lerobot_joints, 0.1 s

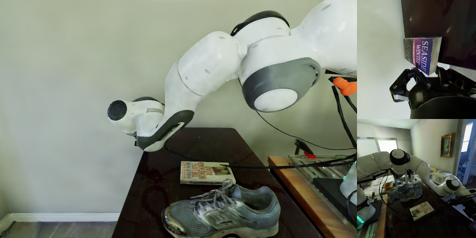R joints 10 77 -45 -69 -15 141 13, 704 -390 20, -1 -79 -61, 3 61 -79, 54. Camera 483 389 384, 6 -94 -33, -100 -7 1
{"j1.pos": 10.1, "j2.pos": 76.9, "j3.pos": -45.1, "j4.pos": -69.3, "j5.pos": -14.9, "j6.pos": 141.2, "j7.pos": 12.6, "grip.pos": 60}

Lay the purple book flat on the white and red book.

{"j1.pos": 12.4, "j2.pos": 73.0, "j3.pos": -45.3, "j4.pos": -74.0, "j5.pos": -14.8, "j6.pos": 141.0, "j7.pos": 11.2, "grip.pos": 15}
